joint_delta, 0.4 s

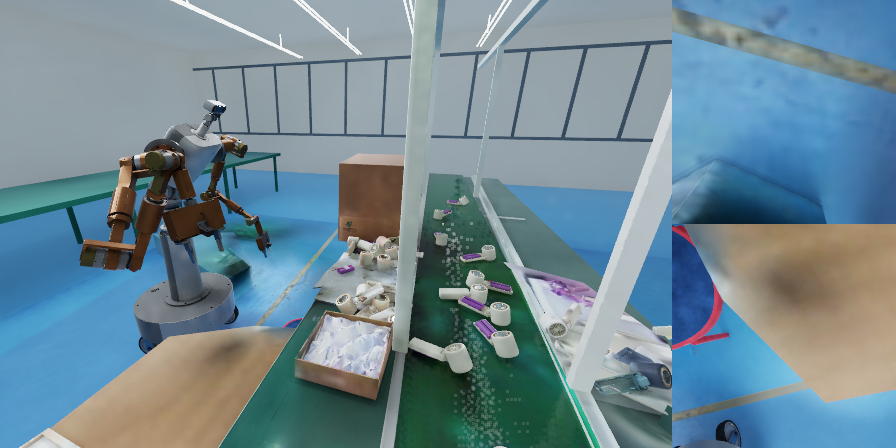R joints 138 -34 -35 -112 48 140 24, 572 -707 232, 24 -13 -96, -49 -87 0, 84. L joints 72 97 -94 -82 8 46 -17, 383 466 -339, 22 0 -98, 2 -100 0, 84. Base. Head 0 31. Camera 999 -1480 614, -5 94 -34, 100 5 0

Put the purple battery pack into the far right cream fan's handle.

B519495517
